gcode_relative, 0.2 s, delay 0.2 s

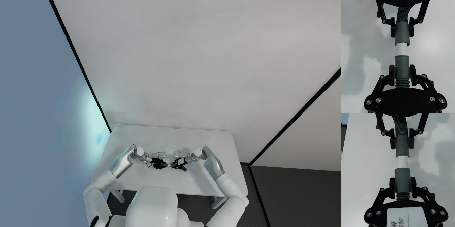R 438 -58 91, -6 71 -70, 100 9 1, 27. L 432 27 92, 7 -71 -70, -100 -9 -2, 27. Camera -50 -40 1170, 69 4 -72, 8 -100 3

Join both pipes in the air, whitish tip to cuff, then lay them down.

T1 G91 G1 X-0.5 Y0.3 Z-10.6 A0.1 B0.2 C0.0 S0.0
T2 G91 G1 X0.2 Y-0.1 Z-10.7 A0.0 B0.0 C0.0 S0.0
